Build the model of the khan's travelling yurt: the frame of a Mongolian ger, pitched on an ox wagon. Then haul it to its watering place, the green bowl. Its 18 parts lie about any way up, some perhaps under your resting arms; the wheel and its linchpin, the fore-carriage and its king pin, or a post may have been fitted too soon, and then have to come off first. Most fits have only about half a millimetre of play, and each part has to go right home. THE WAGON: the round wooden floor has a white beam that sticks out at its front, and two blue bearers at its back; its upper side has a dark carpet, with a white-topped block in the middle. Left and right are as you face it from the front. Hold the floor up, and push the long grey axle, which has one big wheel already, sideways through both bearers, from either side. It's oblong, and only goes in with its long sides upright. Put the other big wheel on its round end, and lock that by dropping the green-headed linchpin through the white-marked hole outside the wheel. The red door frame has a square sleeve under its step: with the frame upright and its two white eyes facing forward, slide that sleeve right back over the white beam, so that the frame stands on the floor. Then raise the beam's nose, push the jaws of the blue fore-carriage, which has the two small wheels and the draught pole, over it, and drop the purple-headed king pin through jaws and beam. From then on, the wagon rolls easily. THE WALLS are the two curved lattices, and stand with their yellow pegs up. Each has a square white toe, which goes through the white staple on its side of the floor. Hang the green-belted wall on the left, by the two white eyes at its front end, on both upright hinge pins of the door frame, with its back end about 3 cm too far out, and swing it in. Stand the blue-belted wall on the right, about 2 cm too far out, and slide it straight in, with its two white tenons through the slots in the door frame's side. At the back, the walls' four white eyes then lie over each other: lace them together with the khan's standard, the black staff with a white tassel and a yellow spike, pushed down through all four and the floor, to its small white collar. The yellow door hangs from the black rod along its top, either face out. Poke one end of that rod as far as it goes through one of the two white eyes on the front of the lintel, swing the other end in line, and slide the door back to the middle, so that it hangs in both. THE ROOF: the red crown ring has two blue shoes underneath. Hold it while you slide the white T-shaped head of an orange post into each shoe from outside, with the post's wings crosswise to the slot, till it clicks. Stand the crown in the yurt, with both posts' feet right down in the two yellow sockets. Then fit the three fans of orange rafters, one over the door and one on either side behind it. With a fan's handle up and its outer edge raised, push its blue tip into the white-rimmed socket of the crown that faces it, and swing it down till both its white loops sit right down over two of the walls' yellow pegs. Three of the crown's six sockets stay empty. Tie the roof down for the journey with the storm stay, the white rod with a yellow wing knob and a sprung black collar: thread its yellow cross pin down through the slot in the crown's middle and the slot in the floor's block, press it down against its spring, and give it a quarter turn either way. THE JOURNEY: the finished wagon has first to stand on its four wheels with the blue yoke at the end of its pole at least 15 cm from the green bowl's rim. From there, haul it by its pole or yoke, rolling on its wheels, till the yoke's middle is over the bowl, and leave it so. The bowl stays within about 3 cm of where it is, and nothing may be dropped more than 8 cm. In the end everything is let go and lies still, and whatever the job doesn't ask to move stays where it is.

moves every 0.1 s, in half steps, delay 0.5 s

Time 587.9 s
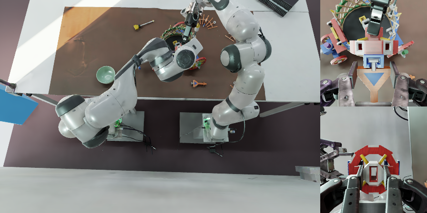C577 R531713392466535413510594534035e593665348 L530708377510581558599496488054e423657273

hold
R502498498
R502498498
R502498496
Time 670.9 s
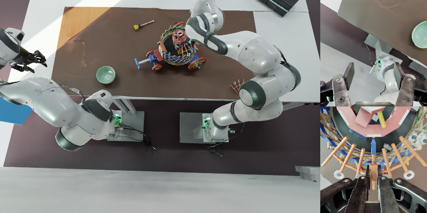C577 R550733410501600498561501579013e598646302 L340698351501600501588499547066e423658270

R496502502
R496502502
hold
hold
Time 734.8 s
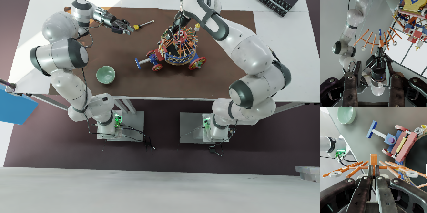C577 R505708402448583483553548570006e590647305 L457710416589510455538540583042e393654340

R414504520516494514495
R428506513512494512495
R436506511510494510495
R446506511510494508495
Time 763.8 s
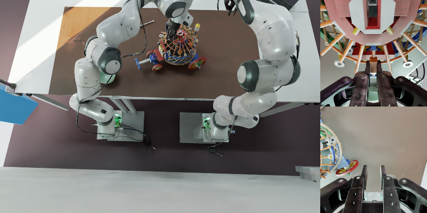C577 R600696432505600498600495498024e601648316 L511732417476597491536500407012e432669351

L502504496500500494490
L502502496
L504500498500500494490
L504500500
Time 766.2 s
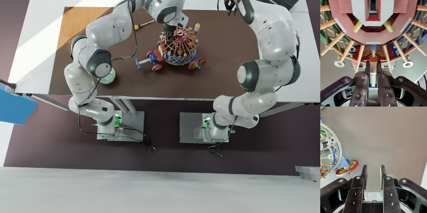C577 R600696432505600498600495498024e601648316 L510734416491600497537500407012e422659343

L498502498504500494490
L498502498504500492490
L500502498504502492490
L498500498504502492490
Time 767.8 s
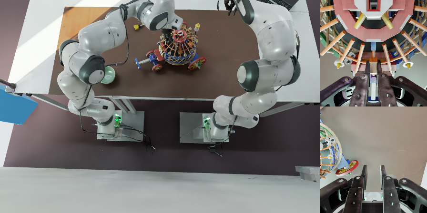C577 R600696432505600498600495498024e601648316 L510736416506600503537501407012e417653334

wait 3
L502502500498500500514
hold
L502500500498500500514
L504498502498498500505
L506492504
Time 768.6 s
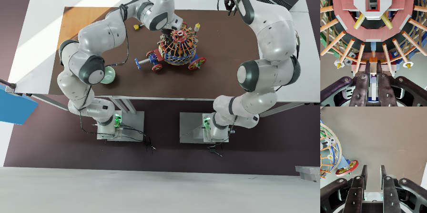C577 R600696432505600498600495498024e601648316 L510736416506600504537501407012e417653334

L506490506
L504468504
L504448504
L500424502
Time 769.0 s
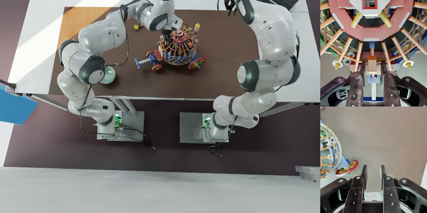C577 R600696432505600498600495498024e601648316 L509737415505600503536501407026e417653334

L494408498
L492426496
L490450496
L490474494
L490490494
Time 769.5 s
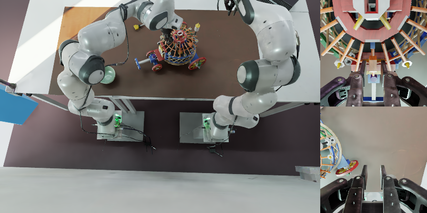C577 R600696432505600498600495498024e601648316 L510733416507600503537500407026e417653334

L490492494
L490492494
L492492496
L494492498
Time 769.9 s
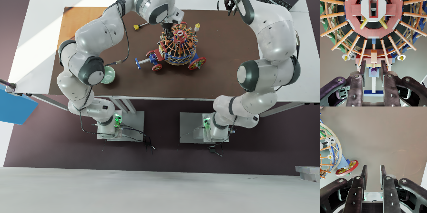C577 R600696432505600498600495498024e601648316 L511724417507600503537500407026e417653333

L496494500
L498496500
hold
hold
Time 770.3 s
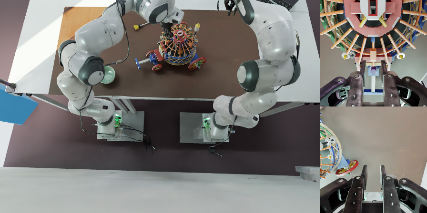C577 R600696432505600498600495498024e601648316 L510724416506600502537500407026e417653333

hold
hold
L486508524502500498500
L469514549
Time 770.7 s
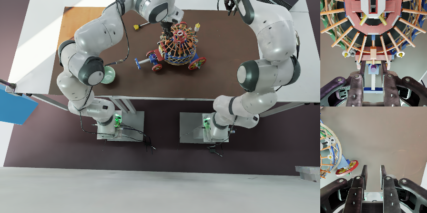C577 R600696432505600498600495498024e601648316 L509723416506600503537500407026e417653333

L457520571502498496500
L450528585502498494500
L456536589502498494500
L464542587502498492500
L470546587502498492505
L470546587502498492505
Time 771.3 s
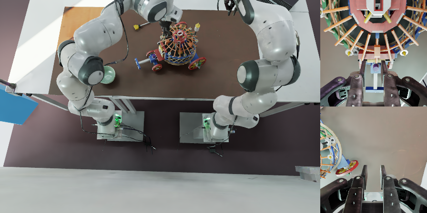C577 R600696432505600498600495498024e601648316 L505724420506600503537501407026e416653333

L470544587502498492500
L470544591504498494500
L470546593504498494500
L472548593504498494500
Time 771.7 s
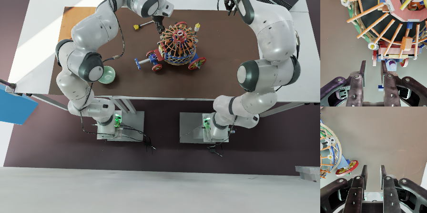C577 R600696432505600498600495498024e601648316 L495728433508600503539500408028e414654337

L470552593504500494500
L468554595506500496500
L468556595506500496500
L468558595506500498500
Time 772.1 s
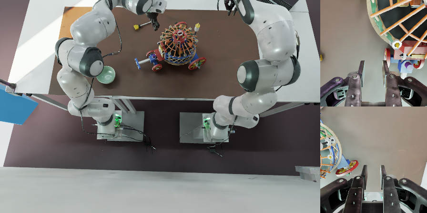C577 R600696432505600498600495498024e601648316 L489732442510599504540499408031e412656342

L468560595506500498500
L468562595506498498500
L468566595506498498500
L468568595506498498500
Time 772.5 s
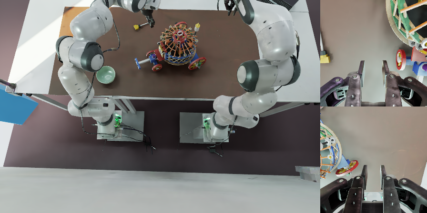C577 R600696432505600498600495498024e601648316 L482738453513599504541498409031e411660348

L468568593508500498500
L468570593508500500500
L468572593508500500500
L468572591506500500500
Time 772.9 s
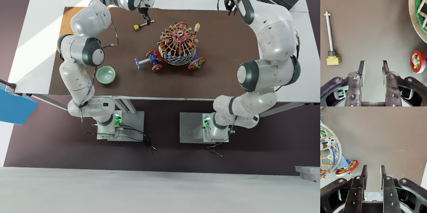C577 R600696432505600498600495498024e601648316 L476745463515599504542497409031e409664355

L472578589506500500500
L474580588506500500500
L480578582506500500500
L489564566506500500500e513558542
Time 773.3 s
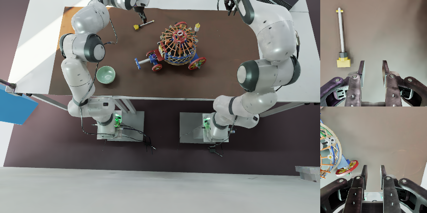C577 R600696432505600498600495498024e601648316 L468754475517598505543498410031e407671363

L497560554508500500500e515550534
L503554544508500502500
L511550536506500502500
L515546532
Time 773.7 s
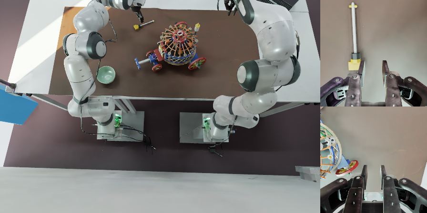C577 R600696432505600498600495498024e601648316 L463763484518598505543497410031e406678369

L515544530
L513542530
L511540528
L511540528506500502500
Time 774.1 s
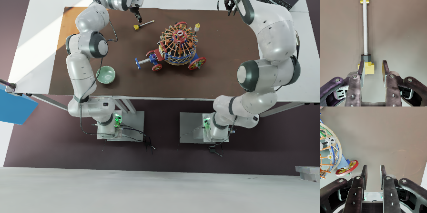C577 R600696432505600498600495498024e601648316 L460768488518598506544498410031e406682373

L511540528506500502500
L511536526506502502500
L512532524506502502500
L512526522506502502500
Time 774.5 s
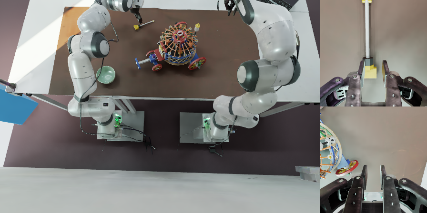C577 R600696432505600498600495498024e601648316 L461772490519598506544497410031e407685374

L512524520506500504500
L512522518506500504500
L512522518506500504500
L512520514
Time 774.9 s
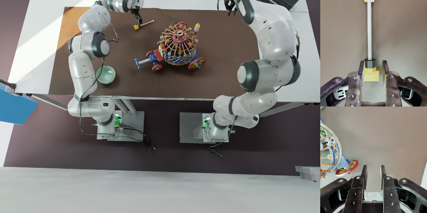C577 R600696432505600498600495498024e601648316 L460774491519598506544497410031e407687375

L508516512
L502508508
L496500504
L494496502
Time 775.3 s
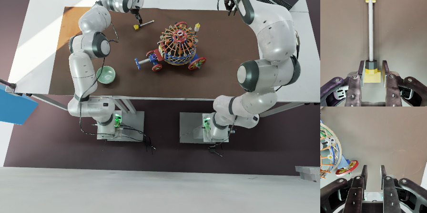C577 R600696432505600498600495498024e601648316 L461775492519598507544498410031e407688376

L494496500
L498496496
L498498494
L498498494
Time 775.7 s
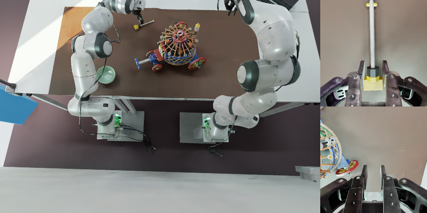C577 R600696432505600498600495498024e601648316 L462777493518598509543500409031e409689377

L500498494
L500498494
L500498494
L500498494
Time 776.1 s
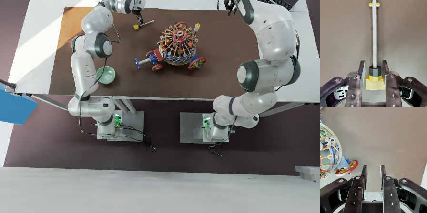C577 R600696432505600498600495498024e601648316 L462777494518598509543501410031e409690377

L502516496
L504530496
L508542498
L510548500
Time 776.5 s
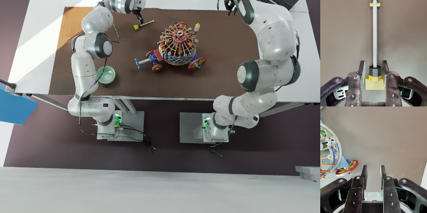C577 R600696432505600498600495498024e601648316 L462777494518598509544501410031e409690377

L510538502
L510534504
L510528506
L510526506
L510526506
L510528508
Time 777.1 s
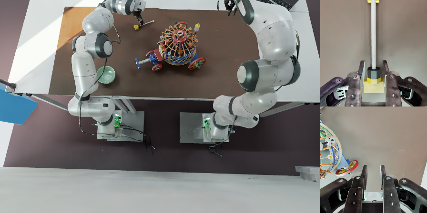C577 R600696432505600498600495498024e601648316 L462782493517598508544499410031e409691378

L510528508
L508522508
L508516508
L506512508
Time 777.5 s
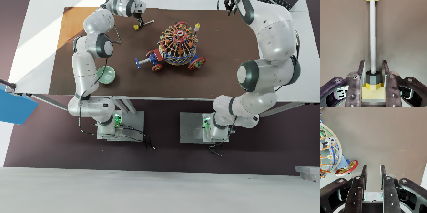C577 R600696432505600498600495498024e601648316 L463784493517598508544499410031e409693378

L506508510
L506508510
L504508508
L502506506
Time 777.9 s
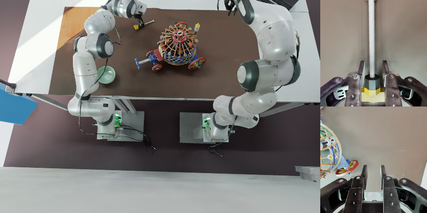C577 R600696432505600498600495498024e601648316 L463787493518598507543499410031e409694379

L500504506
L500500504
L500498504
hold
